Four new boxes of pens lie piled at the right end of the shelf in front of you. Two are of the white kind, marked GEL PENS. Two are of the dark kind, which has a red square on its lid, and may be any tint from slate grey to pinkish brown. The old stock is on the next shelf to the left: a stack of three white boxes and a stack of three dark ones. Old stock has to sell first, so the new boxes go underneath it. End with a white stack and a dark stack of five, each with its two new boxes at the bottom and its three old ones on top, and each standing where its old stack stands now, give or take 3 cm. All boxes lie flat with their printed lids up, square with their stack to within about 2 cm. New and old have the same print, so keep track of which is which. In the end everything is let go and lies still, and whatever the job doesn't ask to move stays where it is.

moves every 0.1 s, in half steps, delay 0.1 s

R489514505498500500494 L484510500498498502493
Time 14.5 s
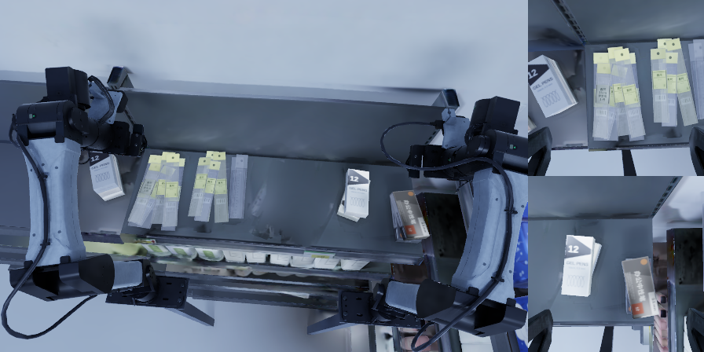C562 R595658341501591542600502495098 L418657354506589545599499489098

R479528507496502499494 L467520502497494504493
R464546511494504501500 L447534501495490503500
R460550515494506501500 L435540503494490503500
R459550517494510499500 L429540504494490503500
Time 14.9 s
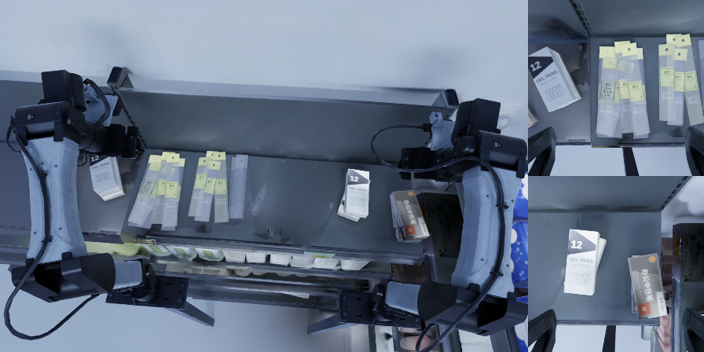C562 R590664342499593538600502496093 L413661353504591542600499494092

R461548519494514499500 L430540508494490501500
R463552519494514499500 L432546511492490501500
R465556521492516499500 L434546511492490499500
R467564522490516501500 L434546509492488499500
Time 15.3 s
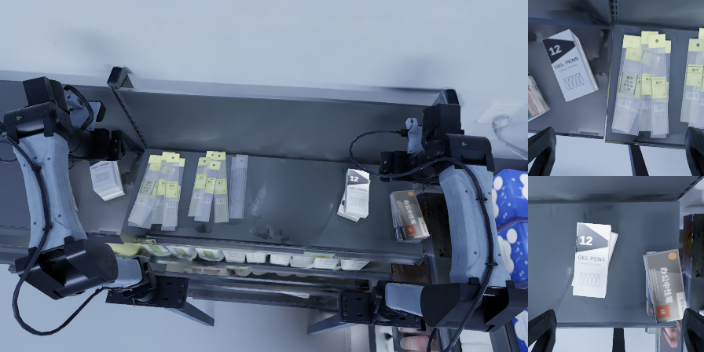C562 R583673344500594533600502494093 L402668353499593537600500503092

R467566522490514501500 L432544509492486499500
R469568520492514501500 L430546506490486499500
R469568518494512499500 L430546506488484498500
R471568518496512499500 L429548504488484498500
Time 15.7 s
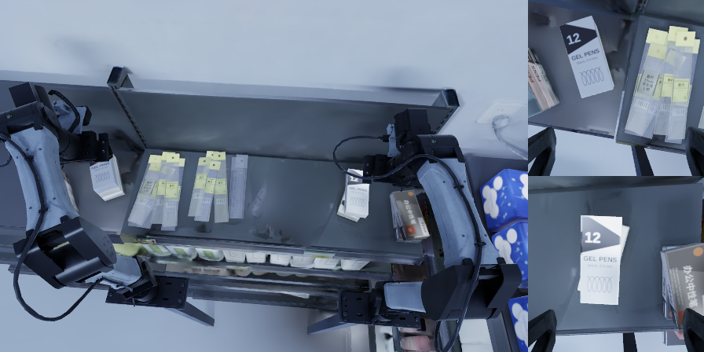C562 R577685346501597526599502490093 L391675353497595532599499512092

R473570518496510499500 L429546502486482498500
R479572517498508500500 L427544502488482498500
R482572516500508498500 L427542502488482498500
R488562512502506498500 L425536504490482501500
